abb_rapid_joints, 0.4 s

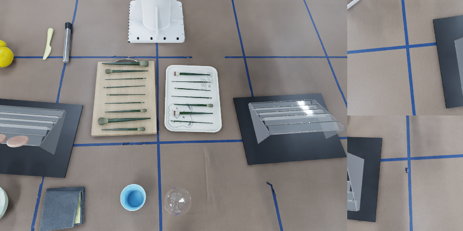R joints 93 -98 98 -86 140 3, 447 -822 218, 7 8 -99, -4 -100 -9, 78. L joints -88 -88 -95 -93 -136 0, 487 805 215, 1 0 -100, -9 -100 0, 80. Camera 847 -13 808, -40 8 -91, 6 100 6
T_ROB_R: MoveAbsJ [93.2,-97.9,97.5,-85.8,139.5,3.3], vmax, fine, tool0;
T_ROB_R: g_MoveTo 78.1;
T_ROB_L: MoveAbsJ [-88.1,-87.8,-94.7,-92.8,-136.0,0.4], vmax, fine, tool0;
T_ROB_L: g_MoveTo 79.9;

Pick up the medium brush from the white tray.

T_ROB_R: MoveAbsJ [93.4,-97.9,97.7,-86.2,139.5,3.0], vmax, fine, tool0;
T_ROB_R: g_MoveTo 25.4;
T_ROB_L: MoveAbsJ [-88.2,-87.8,-94.8,-92.5,-136.0,0.6], vmax, fine, tool0;
T_ROB_L: g_MoveTo 31.5;
